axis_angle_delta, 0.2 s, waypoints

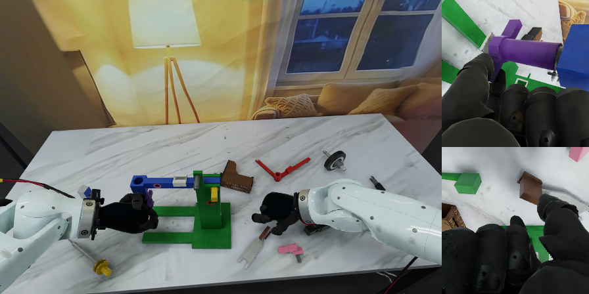R 407 -141 64, -28 29 -92, -73 -68 1, 27, tips 13 -126 203, 26 -148 199, -1 -111 118, 8 -116 107, 22 -114 97. L 427 196 126, 51 -5 -86, 7 -99 10, 6, tips -3 149 192, 2 151 182, -10 125 107, -2 127 93, 8 125 80. Camera 77 -4 704, 72 -1 -70, -4 -100 -2

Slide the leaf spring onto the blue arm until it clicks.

right position: 0.0 0.0 0.0; gripper: 2.9; thumb: 0.1 0.0 0.0; index: 0.0 0.1 -0.1
left position: 0.0 0.0 1.1; rotation: -0.45 -0.04 0.89 0.1; gripper: 0.0; thumb: 0.0 0.0 0.0; index: 0.0 0.0 0.0
